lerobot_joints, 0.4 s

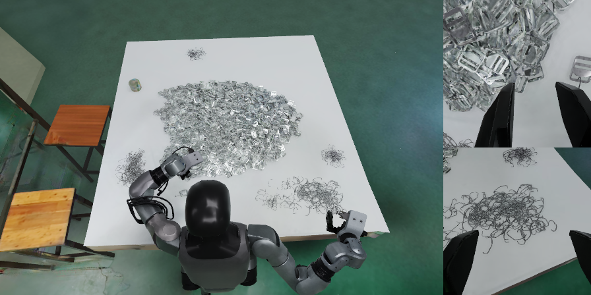R joints 26 -37 -90 -21 19 70 70, 81 -442 167, 78 -25 -58, -34 -94 -4, 82. L joints -87 55 -55 -11 -47 92 -32, 303 122 78, 20 -13 -97, -86 -49 -11, 35. Camera -121 -19 1038, 49 -1 -87, -2 -100 0
{"right_j1.pos": 26.1, "right_j2.pos": -36.8, "right_j3.pos": -89.6, "right_j4.pos": -21.3, "right_j5.pos": 19.0, "right_j6.pos": 70.3, "right_j7.pos": 70.3, "right_grip.pos": 100, "left_j1.pos": -87.5, "left_j2.pos": 55.1, "left_j3.pos": -55.4, "left_j4.pos": -10.7, "left_j5.pos": -47.3, "left_j6.pos": 91.5, "left_j7.pos": -32.1, "left_grip.pos": 43}

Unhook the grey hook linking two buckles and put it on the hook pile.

{"right_j1.pos": 26.1, "right_j2.pos": -36.8, "right_j3.pos": -89.6, "right_j4.pos": -21.3, "right_j5.pos": 19.0, "right_j6.pos": 70.3, "right_j7.pos": 70.3, "right_grip.pos": 100, "left_j1.pos": -87.8, "left_j2.pos": 56.3, "left_j3.pos": -67.2, "left_j4.pos": -20.1, "left_j5.pos": -61.3, "left_j6.pos": 90.1, "left_j7.pos": -24.7, "left_grip.pos": 37}
